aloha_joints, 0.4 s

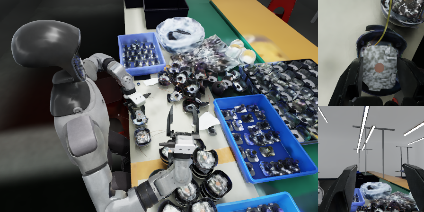R joints -15 -49 1 -6 81 -10 57, 269 -136 308, 32 77 55, 92 -38 0, 56. L joints -34 68 -36 -48 -54 66 -17, 177 75 58, 13 -49 -86, -97 -25 0, 37. Camera 105 -407 697, 21 61 -77, 94 -33 0
[-0.588, 1.192, -0.626, -0.834, -0.940, 1.145, -0.297, 0.45, -0.264, -0.854, 0.023, -0.101, 1.407, -0.169, 1.003, 0.69]

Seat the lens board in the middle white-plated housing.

[-0.571, 1.181, -0.673, -0.822, -0.893, 1.108, -0.293, 0.33, -0.264, -0.854, 0.023, -0.101, 1.407, -0.169, 1.003, 0.70]
